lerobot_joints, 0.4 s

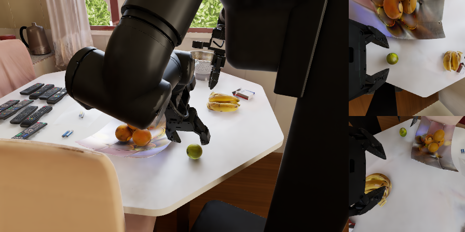R joints -7 -87 53 -114 -80 33 2, 205 -340 104, 6 33 -94, 40 -87 -28, 95. L joints -14 42 -73 -129 17 66 -11, 125 15 63, -5 -42 -91, -98 -15 12, 75. Camera -160 646 547, 43 -77 -48, -87 -48 0
{"right_j1.pos": -6.5, "right_j2.pos": -86.8, "right_j3.pos": 52.8, "right_j4.pos": -114.3, "right_j5.pos": -79.9, "right_j6.pos": 33.3, "right_j7.pos": 2.3, "right_grip.pos": 100, "left_j1.pos": -14.4, "left_j2.pos": 42.3, "left_j3.pos": -72.8, "left_j4.pos": -128.6, "left_j5.pos": 17.5, "left_j6.pos": 66.1, "left_j7.pos": -10.9, "left_grip.pos": 79}

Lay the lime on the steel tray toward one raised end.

{"right_j1.pos": -2.8, "right_j2.pos": -93.3, "right_j3.pos": 57.3, "right_j4.pos": -103.7, "right_j5.pos": -79.0, "right_j6.pos": 25.2, "right_j7.pos": 15.9, "right_grip.pos": 100, "left_j1.pos": -14.3, "left_j2.pos": 37.2, "left_j3.pos": -75.7, "left_j4.pos": -118.4, "left_j5.pos": 14.9, "left_j6.pos": 60.7, "left_j7.pos": -10.8, "left_grip.pos": 78}
